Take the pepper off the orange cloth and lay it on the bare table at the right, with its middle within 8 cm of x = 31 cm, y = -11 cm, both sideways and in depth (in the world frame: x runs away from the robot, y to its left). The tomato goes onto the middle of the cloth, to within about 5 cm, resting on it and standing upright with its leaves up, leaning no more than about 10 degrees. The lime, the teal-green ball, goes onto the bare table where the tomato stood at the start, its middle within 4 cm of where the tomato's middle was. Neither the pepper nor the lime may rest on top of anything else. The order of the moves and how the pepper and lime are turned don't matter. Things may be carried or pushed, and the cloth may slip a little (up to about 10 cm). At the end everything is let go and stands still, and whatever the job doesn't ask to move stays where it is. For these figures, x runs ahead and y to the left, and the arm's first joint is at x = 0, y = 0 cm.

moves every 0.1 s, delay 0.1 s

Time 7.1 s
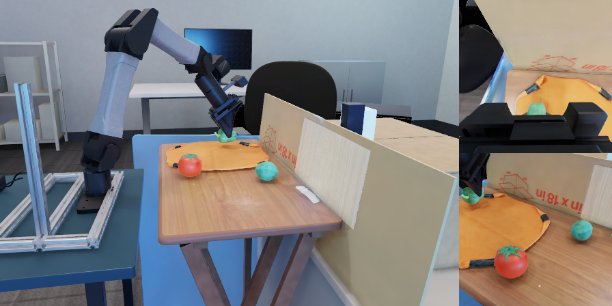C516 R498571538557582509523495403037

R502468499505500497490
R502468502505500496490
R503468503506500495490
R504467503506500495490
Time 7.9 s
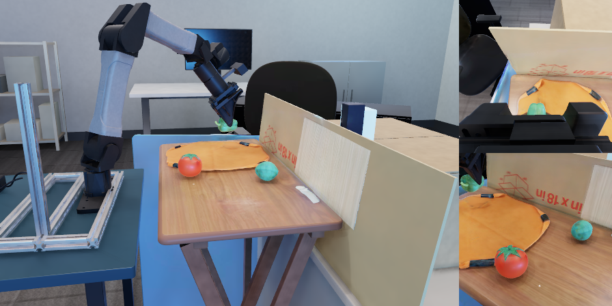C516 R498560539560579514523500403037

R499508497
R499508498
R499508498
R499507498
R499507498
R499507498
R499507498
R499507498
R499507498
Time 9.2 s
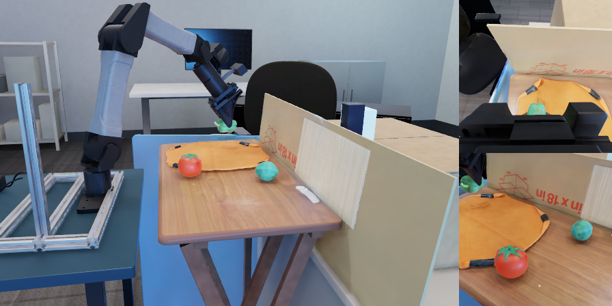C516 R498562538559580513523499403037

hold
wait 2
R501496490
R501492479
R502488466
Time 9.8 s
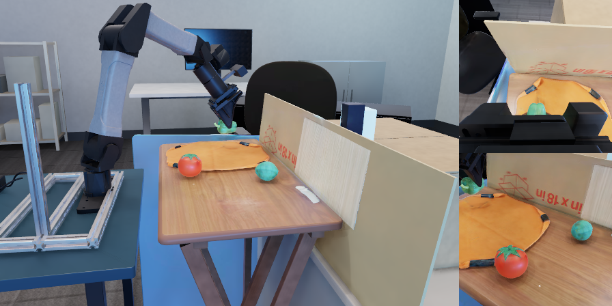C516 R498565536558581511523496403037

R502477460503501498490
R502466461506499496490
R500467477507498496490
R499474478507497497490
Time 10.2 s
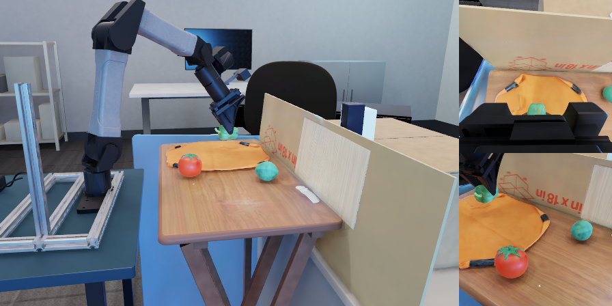C516 R499562521558581506519494402037

R498482474506496498490
R496486466505496499490
R500482474506497497490
R502479477507497496490
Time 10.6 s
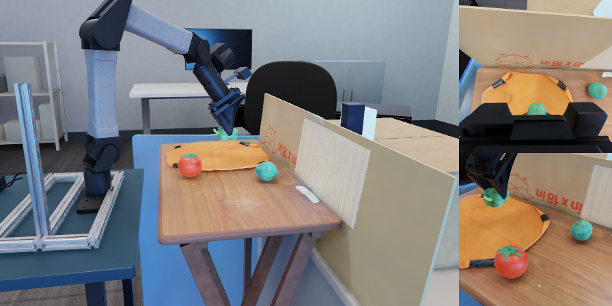C516 R499562508556583504517493402037

R502481476507496496490
R500484469507496496490
R502484475507496496490
R502483477507496495490
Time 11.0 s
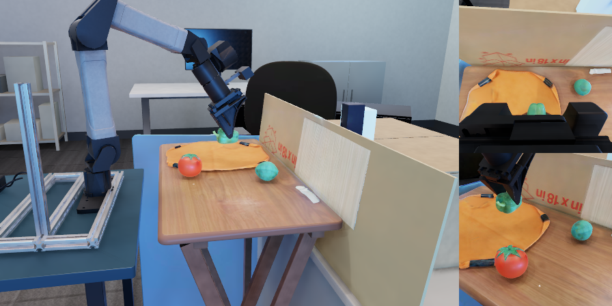C516 R498561495556583504516494401037

R503483477507495494490
R502485471506495495490
R503484477506496495490
R504484477505495494490
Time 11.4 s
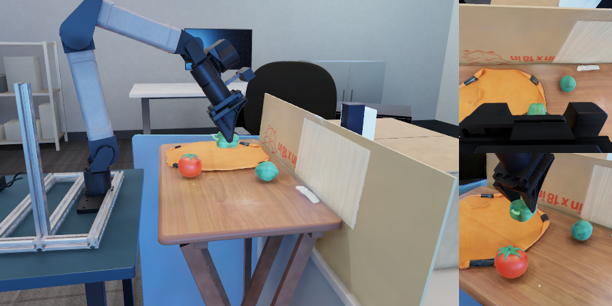C516 R499561484555583504514495401037

R502485475505494494490
R501486470505494494490
R503485476505495494490
R504485478504494494490
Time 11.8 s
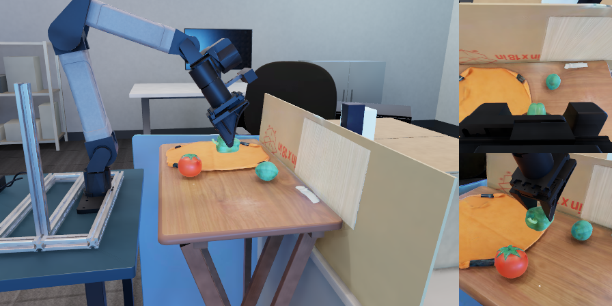C516 R499560472555583504513497401037

R503486476504494494490
R502486470504494494490
R502486475504495494490
R501490477503494494490
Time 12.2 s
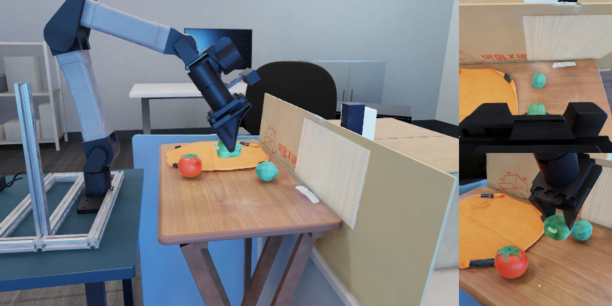C516 R500560459556583505512498401037

R501493477503493494490
R502497471503493495490
R503496477502494495490
R505507486502493495490
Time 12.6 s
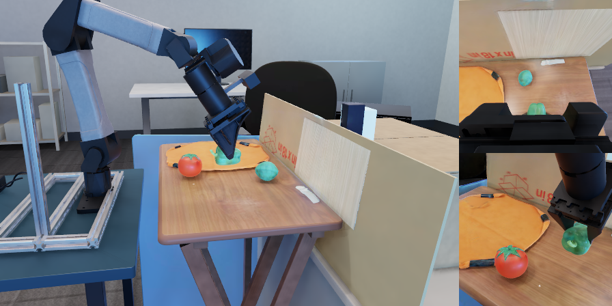C516 R498561448556583505512499401037

R506516494502493495490
R507522495503494495490
R508515495502496495490
R513508497502496493490
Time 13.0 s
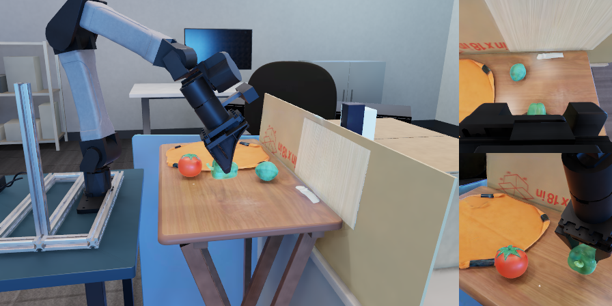C516 R496570445553584508515500401037

R515503500501496492490
R513504501501497492490
R511505501501497493490
R510504501502498494490
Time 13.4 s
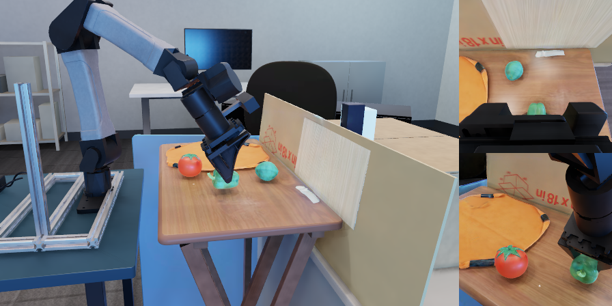C516 R497573445555583509516500401037

R511500501502498494490
R511499501501498494490
R509501502501498495490
R507504503502498495490
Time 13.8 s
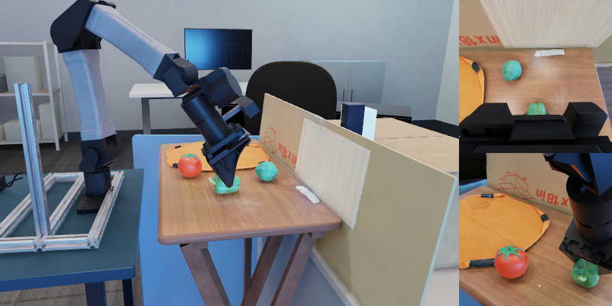C516 R498574444556582509516499401037

R505504503502498496490
R503504503502498498490
R501504504502498499490
R500504504
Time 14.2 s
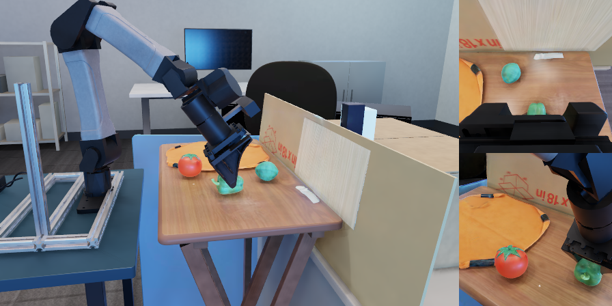C516 R500575444559580509517498401037

R500504504
R500504504502498500539
R499504504502499500539
R499503504502499500531
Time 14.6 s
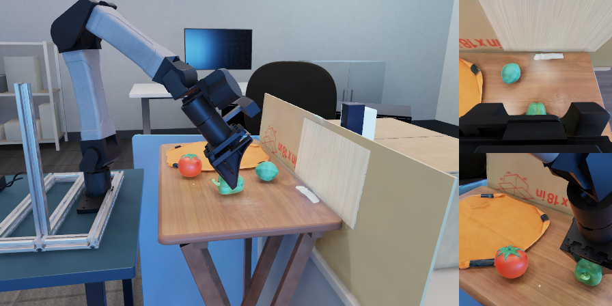C516 R500576444559581509517499402054

R502496503501499498509
R506492501501499497500
R506492500500499497500
R505492499
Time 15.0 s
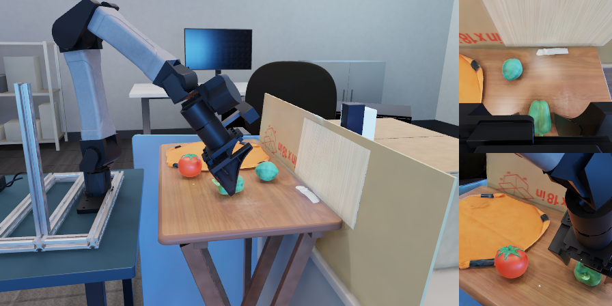C516 R499578445557581512518501402074

R505493499
R505493498
R505493498
R505493498
R504494498
R502496499
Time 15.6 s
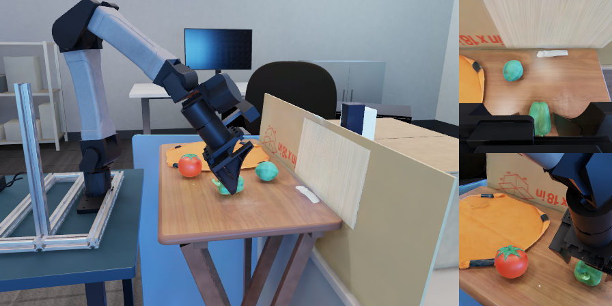C516 R500576445558581512519501402074

R501497499
R501497499
R501498499
R501498500
hold
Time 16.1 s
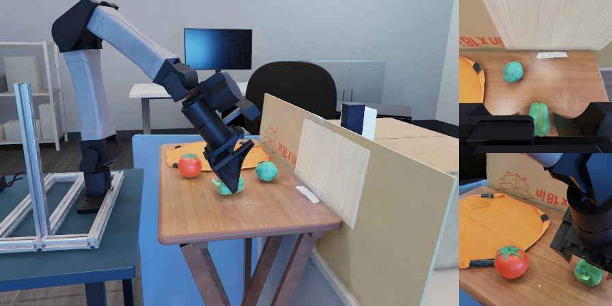C516 R500576445559580512519500402074

hold
hold
R496490499
R492481498
R481464499
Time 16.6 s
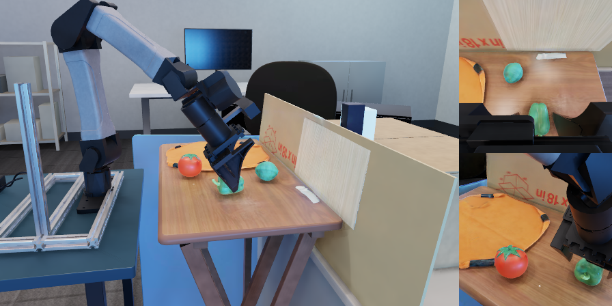C516 R500573444561579511519499402074

R469454502
R458466513502500505500
R450483524504499508500
R445501531505499511500
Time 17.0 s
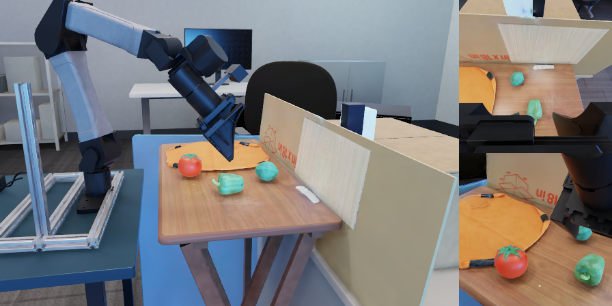C516 R495555444568573507517494402074

R455514526505500513500
R455523528505501514500
R453528528505502514500
R449527531504503514500
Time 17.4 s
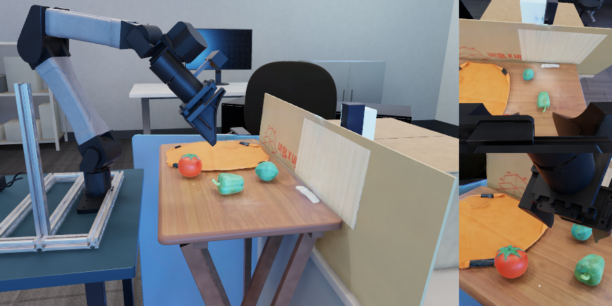C516 R486553452567573512521496402074

R457523522503504512500
R462522518502505512500
R465526514501506512500
R464528515501505513500
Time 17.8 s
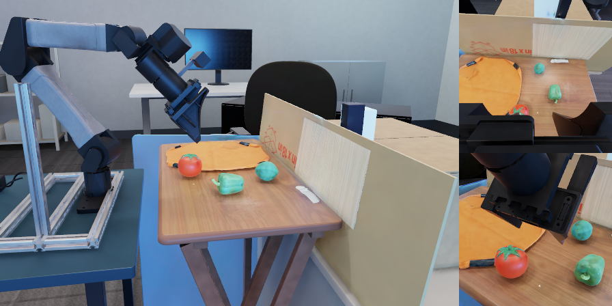C516 R478553460567573514523498403074

R466526511501506512500
R471524506500507512500
R475524503500506512500
R477524502499506512500
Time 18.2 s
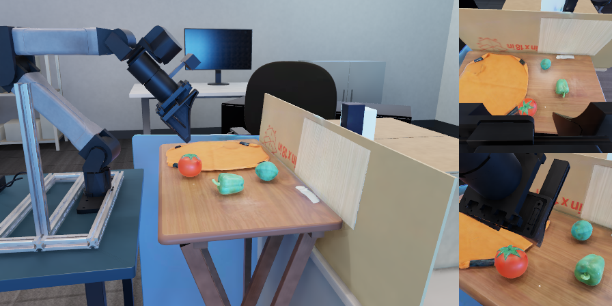C516 R472553465566573515523499403074

R478524501499505511500
R478523502499505511500
R479523501499505511500
R479523501499505511500
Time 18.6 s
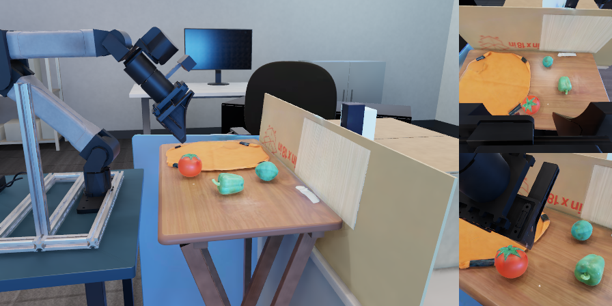C516 R470554466566574514522499402074

R481523500498504511500
R482523498498504511500
R485522496498504510500
R486521495498504510500
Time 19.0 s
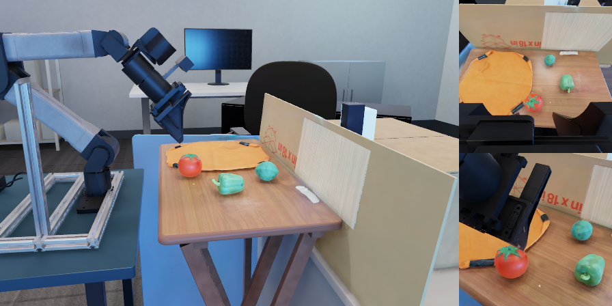C516 R468555468565574514522500402074

R486521495498504510500
R487521496498504510500
R488518496498503509500
R492511498499502506500
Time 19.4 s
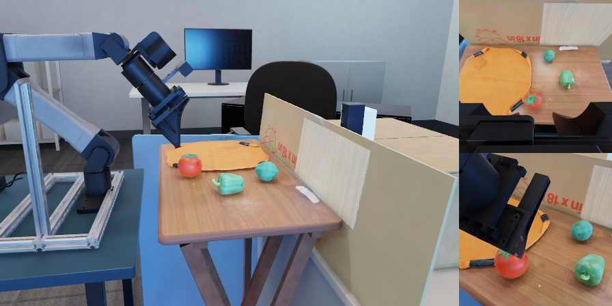C516 R466558467562578512519500402074

R497505499500501503500
hold
hold
hold
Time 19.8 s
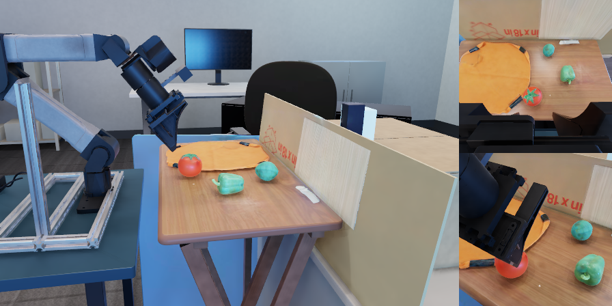C516 R465559467560579511518500402074

hold
R505508505
R509516511
R518525512
R528526510500501496500
R535521507500502493500
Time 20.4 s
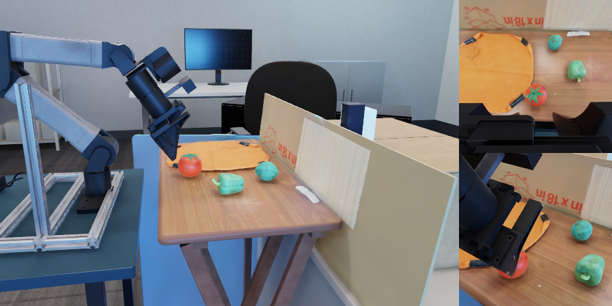C516 R465569469554584511519500402074

R537515507501501491500
R534506506501501490500
R530501505502501489500
R524496504502501490500
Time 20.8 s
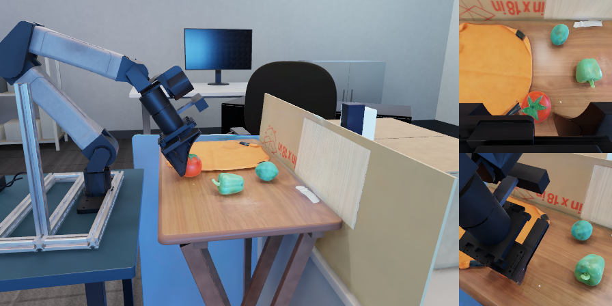C516 R470576470554584510518500402074

R518494504501500492500
R514493503501500494500
R512494502501500495500
R511494502501500495500
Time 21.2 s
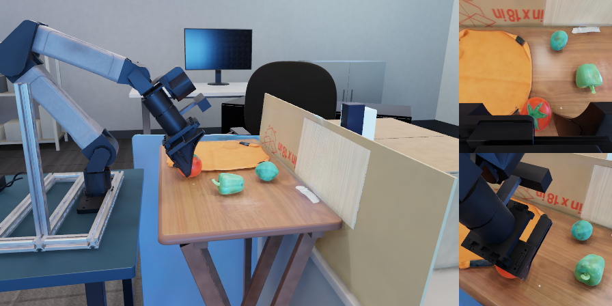C516 R472576471556582510518500402074

R510494502501500495500
R509494502501500496465
R506496501500500497465
R504497501500500498479
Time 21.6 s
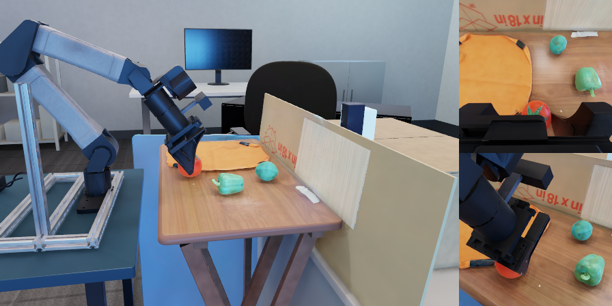C516 R474575471558580511518500402053

R502497500500500499487
R501498500500500500488
R500499500500500500488
R500493500
R500488500
R501479502
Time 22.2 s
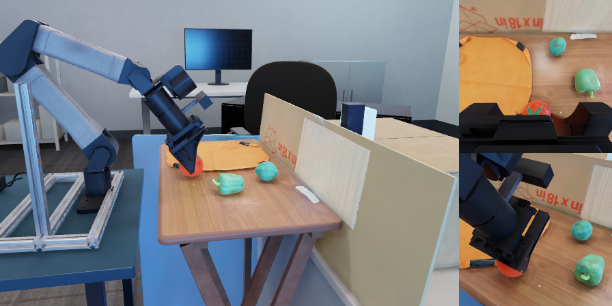C516 R475575471559580511518500402052

R500472503
R499476505
R496483507
R492494504499500504490
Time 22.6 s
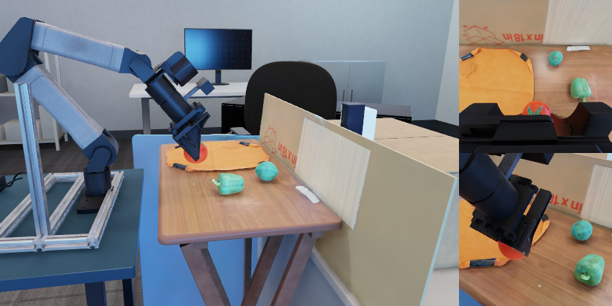C516 R478566473563577512519500402052

R491500500499501505490
R492501497499501504490
R493500497499501504490
R494500498499501503490
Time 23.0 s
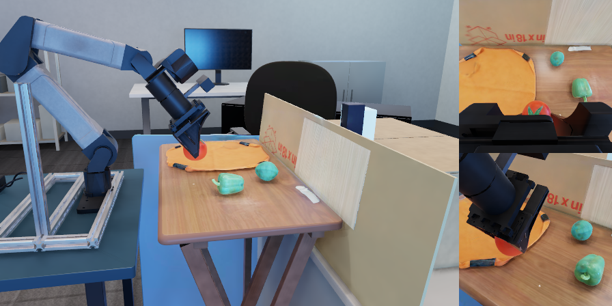C516 R477566474561578512519500402052

R495499498499501503490
R496499498
R498499499
hold
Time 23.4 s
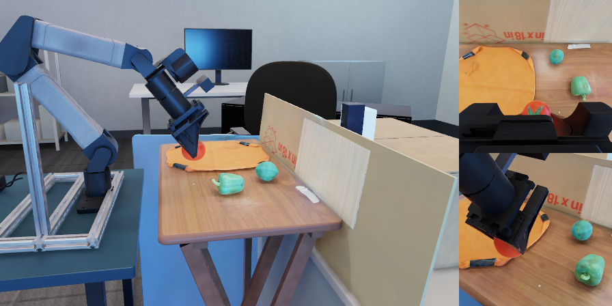C516 R476566473560580511518500402052

hold
hold
hold
hold
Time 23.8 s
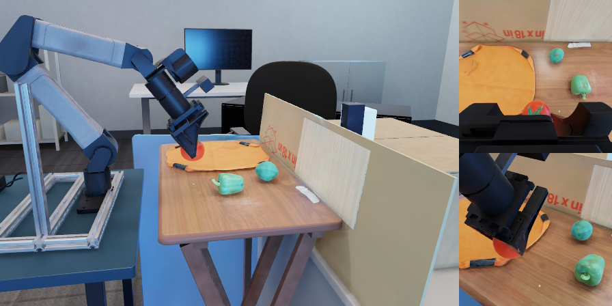C516 R476566473559580510518500402052

R504498509
R507498518
R511497531
R516497537
R518496535501503497490
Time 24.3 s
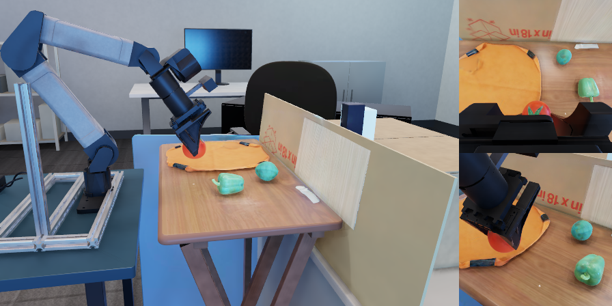C516 R477566481556582511522498402052

R522494536502504495490
R523493538503505495490
R524493541503504495490
R524495543503504495490
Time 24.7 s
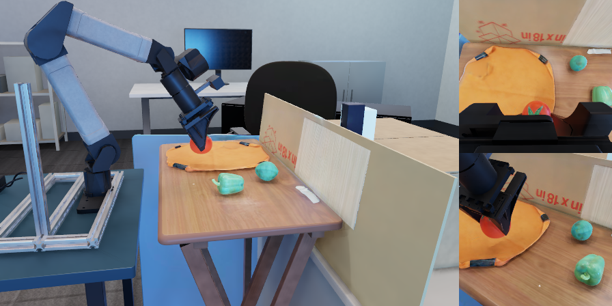C516 R481566493555583510521497402052

R523497544503504495490
R521498541503503495490
R520501537503503495490
R518503531503503495490
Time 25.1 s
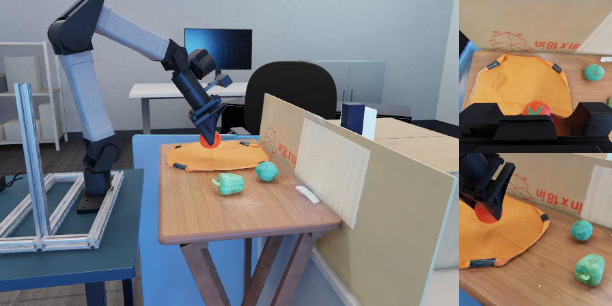C516 R486567506556582509521497402052

R516505527503503496490
R512504521503502497490
R510505516503502497490
R509506513503501496490
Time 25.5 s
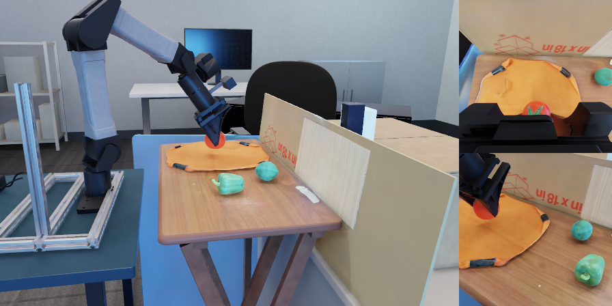C516 R489569511557582508519496402052

R508508511503501496490
R507509511503500497490
R505511509503500498490
R503513506
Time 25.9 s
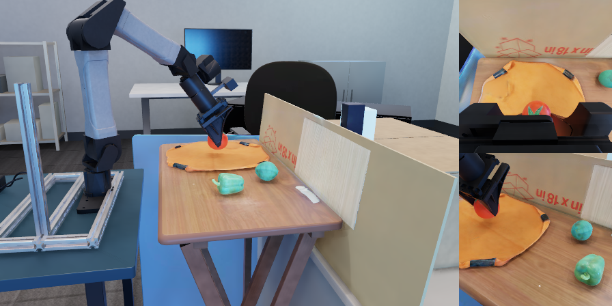C516 R490570513559580509518498402052

R501515505
R500516503
R498515502
R497513501
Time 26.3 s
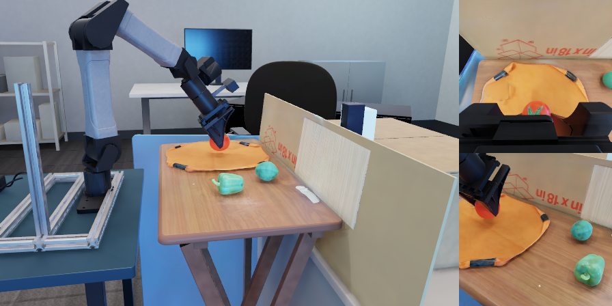C516 R491571514560580509518499402052

R497511501
R497510501
R497510500500499500523
R497508500500499500523
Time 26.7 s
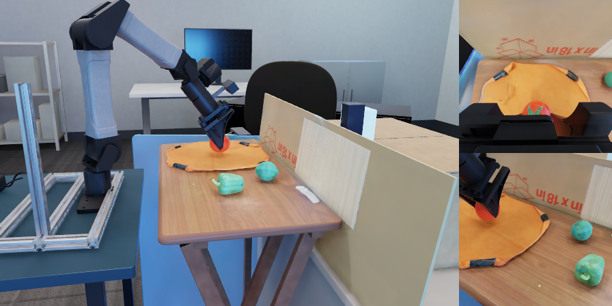C516 R491573514560580510518499402056

R499505501500500500518
R501502501
hold
hold
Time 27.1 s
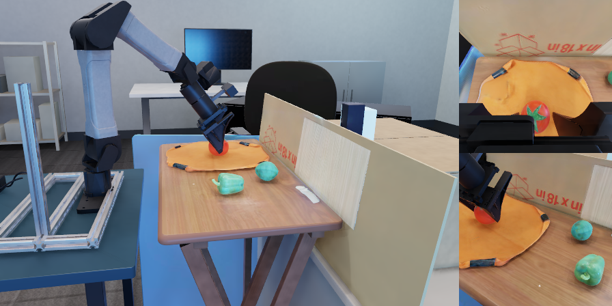C516 R491574515560580510518499402074

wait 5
R496491499
R492482498
R488465491
R485446486
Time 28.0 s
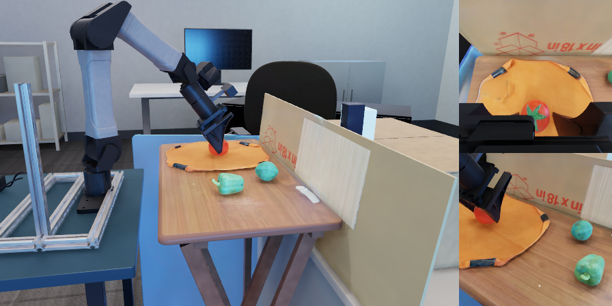C516 R489574514558581508518497402074

R496445475
R506455465502500497500
R510475457
R511489455498497503500
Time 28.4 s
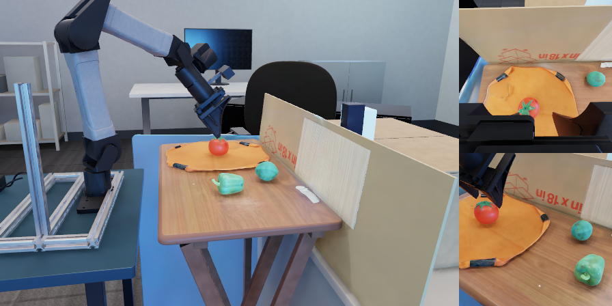C516 R492561505562578507513499401074

R510493460499494503500
R510494463500492503500
R510494464500491502500
R511495465501491501500
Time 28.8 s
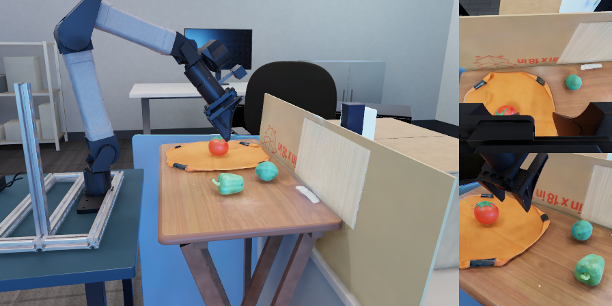C516 R498561490560580504510497401074

R512494467501491500500
R514494468502491499500
R517494469502491498500
R519494471502491498500
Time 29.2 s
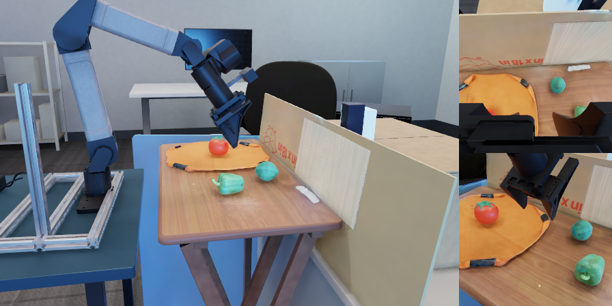C516 R502561477558581504510498401074

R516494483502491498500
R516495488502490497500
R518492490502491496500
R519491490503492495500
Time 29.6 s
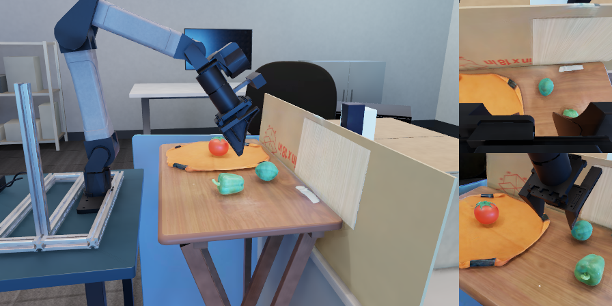C516 R505563469556582506513498401074

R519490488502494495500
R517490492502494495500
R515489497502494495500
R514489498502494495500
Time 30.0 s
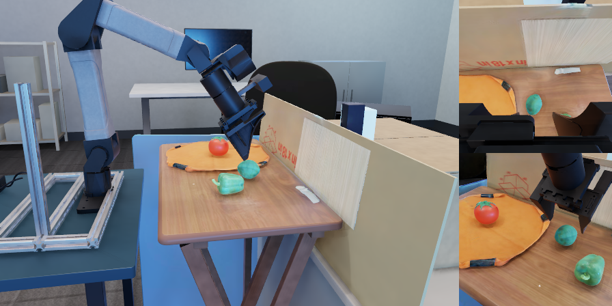C516 R507564464556582507514499401074

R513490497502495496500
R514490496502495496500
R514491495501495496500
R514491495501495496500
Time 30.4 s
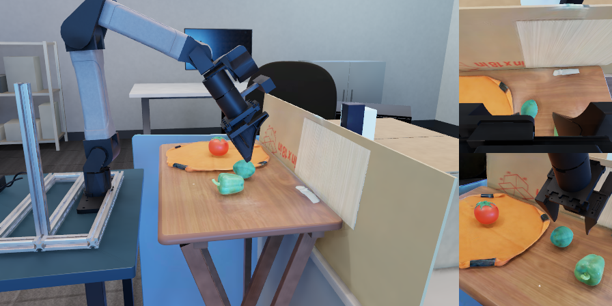C516 R509565462556582507514499401074

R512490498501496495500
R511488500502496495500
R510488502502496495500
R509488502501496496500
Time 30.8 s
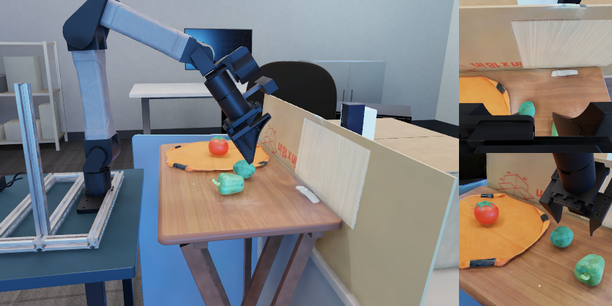C516 R509565461556582508515499401074

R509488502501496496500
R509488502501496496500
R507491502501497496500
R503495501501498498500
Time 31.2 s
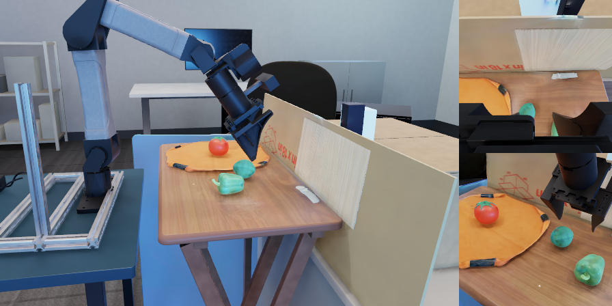C516 R511563462559580510517499401074

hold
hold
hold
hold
